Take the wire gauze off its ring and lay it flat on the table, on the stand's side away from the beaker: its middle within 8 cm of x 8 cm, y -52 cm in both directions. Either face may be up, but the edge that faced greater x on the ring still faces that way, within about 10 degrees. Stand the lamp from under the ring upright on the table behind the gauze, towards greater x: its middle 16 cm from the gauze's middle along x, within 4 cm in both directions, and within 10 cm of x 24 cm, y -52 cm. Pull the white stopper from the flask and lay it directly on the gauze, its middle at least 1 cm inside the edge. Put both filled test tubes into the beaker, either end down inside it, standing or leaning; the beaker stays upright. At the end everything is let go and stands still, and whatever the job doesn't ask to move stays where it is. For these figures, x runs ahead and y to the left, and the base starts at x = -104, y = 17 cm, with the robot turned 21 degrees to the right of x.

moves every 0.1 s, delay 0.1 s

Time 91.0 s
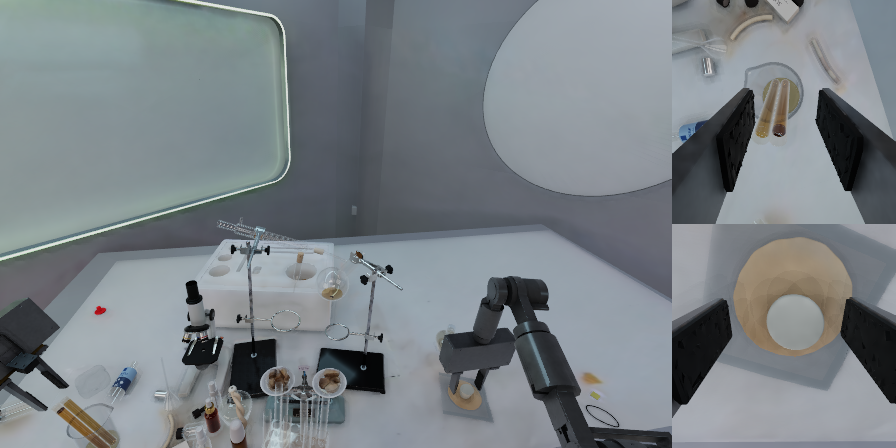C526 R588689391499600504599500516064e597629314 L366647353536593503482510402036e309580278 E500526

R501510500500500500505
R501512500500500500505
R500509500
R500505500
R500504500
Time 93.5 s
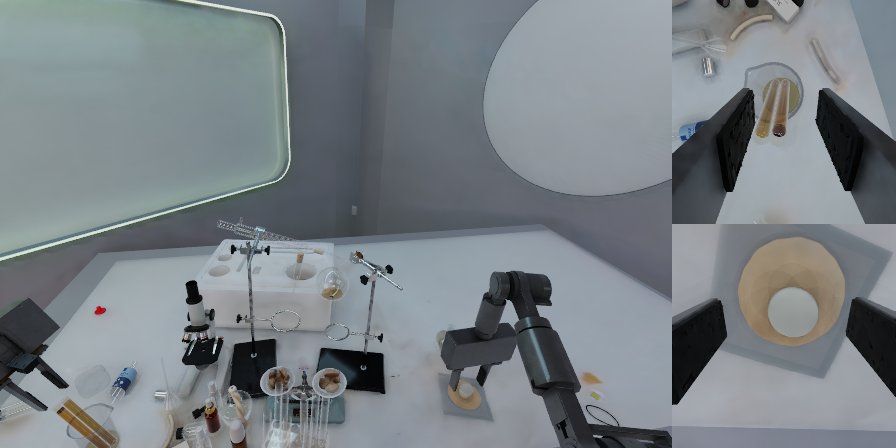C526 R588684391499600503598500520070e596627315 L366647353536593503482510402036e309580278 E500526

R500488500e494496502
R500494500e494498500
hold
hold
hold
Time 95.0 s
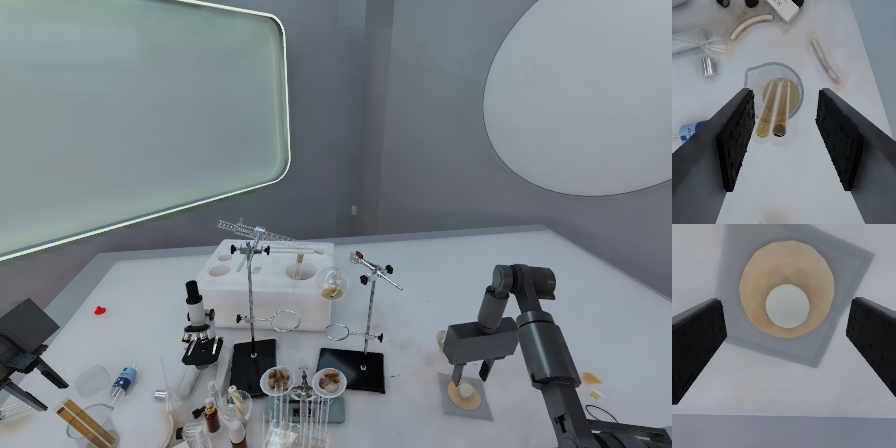C526 R589681391499600503598500520070e595626316 L366647353536593503482510402036e309580278 E500526

done
